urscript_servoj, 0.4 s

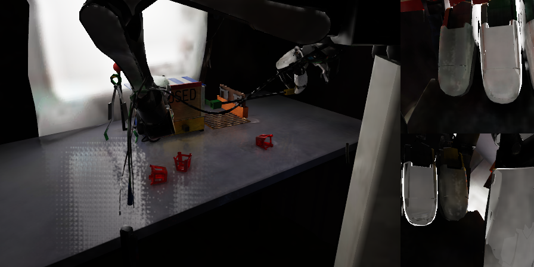R joints -48 -37 43 -105 -46 52, 406 -367 109, 15 9 -98, -97 19 -14, 14, tips 41 90 66, 42 50 71, 27 74 5, 41 73 -7, 56 69 -19. L joints 56 -66 63 162 73 -103, 480 127 103, 21 -78 -59, 74 -26 62, 30, tips 34 -101 74, 36 -45 77, 19 -74 13, 33 -75 -2, 47 -74 -14. Camera -288 583 412, 73 -56 -38, -61 -79 0
servoj([-0.8419, -0.6379, 0.7430, -1.8275, -0.8024, 0.9011]) # right
rq_move(218) # right
set_thumb([0.041, 0.090, 0.066]) # right
set_index([0.042, 0.050, 0.071]) # right
set_middle([0.027, 0.074, 0.005]) # right
set_ring([0.041, 0.073, -0.007]) # right
set_little([0.056, 0.069, -0.019]) # right
servoj([0.9745, -1.1503, 1.1078, 2.8194, 1.2700, -1.7991]) # left
rq_move(174) # left
set_thumb([0.034, -0.101, 0.074]) # left
set_index([0.036, -0.045, 0.077]) # left
set_middle([0.019, -0.074, 0.013]) # left
set_ring([0.033, -0.075, -0.002]) # left
set_little([0.047, -0.074, -0.014]) # left

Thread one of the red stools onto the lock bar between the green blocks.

servoj([-0.7912, -0.6665, 0.7227, -1.7781, -0.8392, 0.8128]) # right
rq_move(255) # right
set_thumb([0.041, 0.091, 0.066]) # right
rq_move(255) # left
